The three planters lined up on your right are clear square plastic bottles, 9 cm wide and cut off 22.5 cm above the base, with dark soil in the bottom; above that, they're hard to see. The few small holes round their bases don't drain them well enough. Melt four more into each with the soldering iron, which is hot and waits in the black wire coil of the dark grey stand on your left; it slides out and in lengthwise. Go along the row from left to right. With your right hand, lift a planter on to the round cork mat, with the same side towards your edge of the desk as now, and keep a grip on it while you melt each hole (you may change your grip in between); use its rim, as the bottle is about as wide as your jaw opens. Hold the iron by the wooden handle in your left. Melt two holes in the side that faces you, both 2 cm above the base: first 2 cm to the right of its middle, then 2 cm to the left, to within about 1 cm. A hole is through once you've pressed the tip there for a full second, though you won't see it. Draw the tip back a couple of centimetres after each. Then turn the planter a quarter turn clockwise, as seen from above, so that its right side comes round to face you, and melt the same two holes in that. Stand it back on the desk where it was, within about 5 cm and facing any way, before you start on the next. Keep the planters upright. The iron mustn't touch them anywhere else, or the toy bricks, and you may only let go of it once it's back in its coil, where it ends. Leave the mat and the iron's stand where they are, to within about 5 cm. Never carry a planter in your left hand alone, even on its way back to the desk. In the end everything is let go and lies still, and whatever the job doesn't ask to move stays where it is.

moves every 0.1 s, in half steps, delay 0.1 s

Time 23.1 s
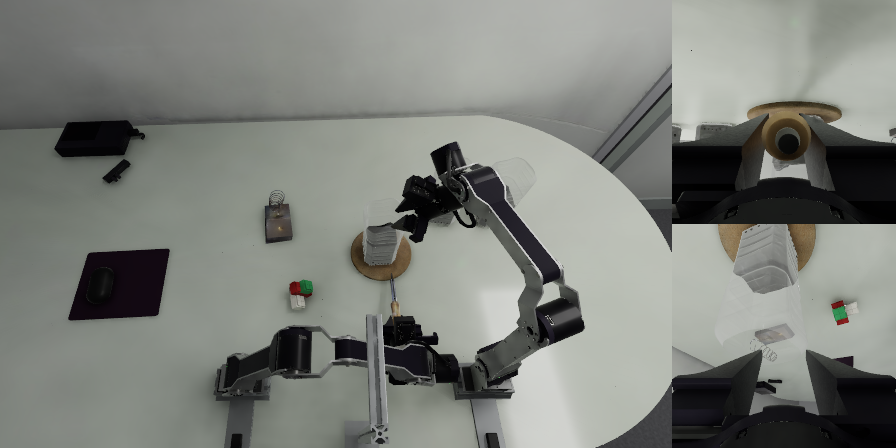C559 R532688363442581513477499403044 L537737320499564577400499500025

R503500499500466496500
R501500498501466496500
R501498498501468496500
R503498499501472498500
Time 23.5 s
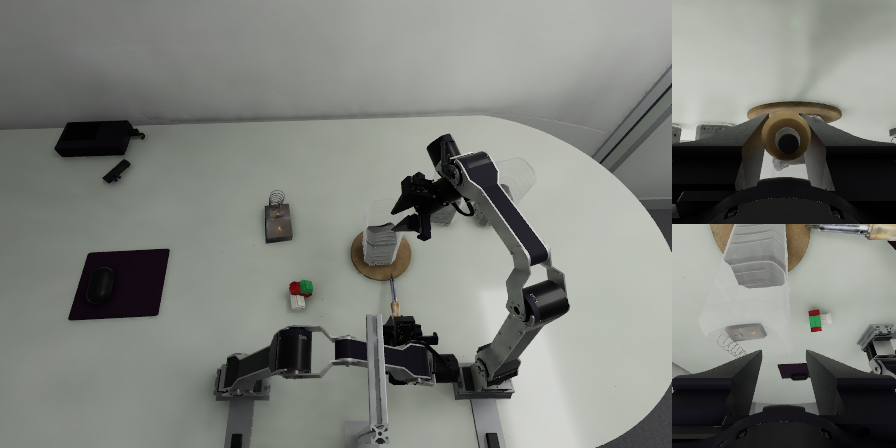C559 R531689361442582498502499400044 L537737320499564577400499500025

R506498502501484498500
R507498503
R507498503
R508498501
